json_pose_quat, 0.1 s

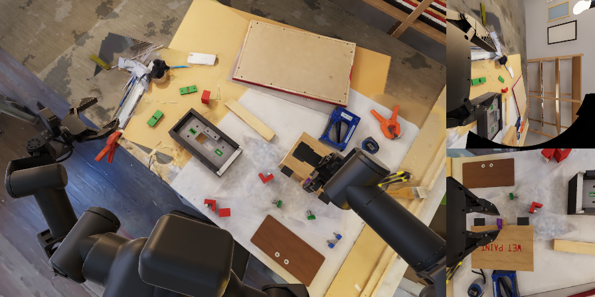R 403 -289 110, 2 1 -100, 96 -29 1, 43. L 376 444 211, 91 -34 -26, -36 -93 -3, 108. Camera 158 -38 957, 27 9 -96, 36 -93 1
{"right": {"position": [0.403, -0.289, 0.110], "rotation": [0.001, -0.804, -0.595, -0.011], "gripper": 0.043}, "left": {"position": [0.376, 0.444, 0.211], "rotation": [0.101, 0.778, -0.151, 0.602], "gripper": 0.108}}

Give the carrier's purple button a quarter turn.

{"right": {"position": [0.394, -0.292, 0.109], "rotation": [0.003, -0.802, -0.598, -0.001], "gripper": 0.044}}
